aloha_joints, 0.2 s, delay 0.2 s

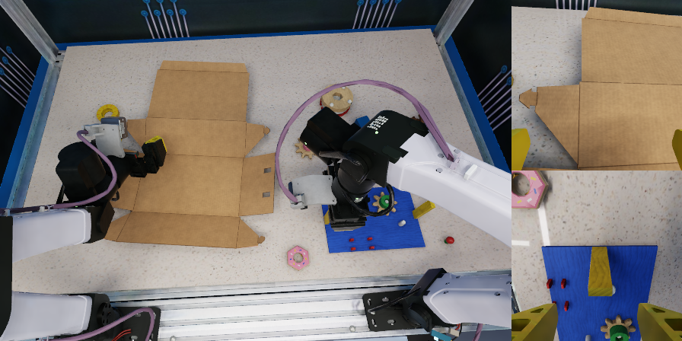R joints 37 83 65 -71 0 -51, 187 -156 112, -1 -1 -100, 100 0 -1, 52. L joints 2 89 21 46 12 -4, 378 262 82, 90 -23 -37, -19 -97 14, 93. Camera -1 6 696, 42 -1 -91, -5 -100 -1
[0.036, 1.550, 0.362, 0.798, 0.207, -0.068, 1.00, 0.643, 1.455, 1.128, -1.248, 0.002, -0.895, 0.56]

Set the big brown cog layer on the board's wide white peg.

[0.036, 1.550, 0.362, 0.798, 0.207, -0.068, 1.00, 0.637, 1.462, 1.110, -1.223, 0.002, -0.900, 0.52]
